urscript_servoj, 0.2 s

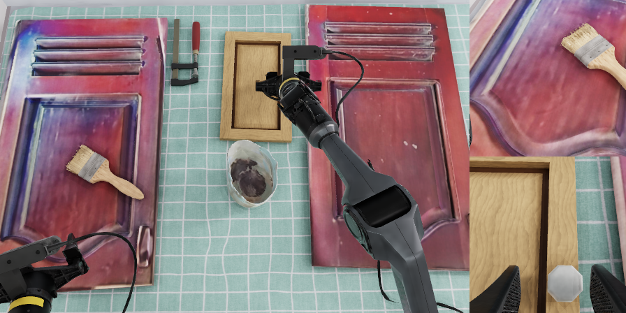R joints 24 142 -119 -29 34 44, 596 -88 59, 70 -2 -71, -1 -100 2, 44. L joints 17 28 -29 1 46 -1, 175 365 199, 72 26 -65, 33 -94 -1, 99. Camera 87 34 933, 33 0 -94, 0 -100 0
servoj([0.4220, 2.4793, -2.0816, -0.4979, 0.6019, 0.7639]) # right
rq_move(144) # right
servoj([0.2948, 0.4974, -0.5110, 0.0172, 0.8067, -0.0203]) # left
rq_move(2) # left

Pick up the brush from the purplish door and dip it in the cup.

servoj([0.4253, 2.3393, -1.9821, -0.3572, 0.5074, 0.5633]) # right
rq_move(143) # right
rq_move(0) # left
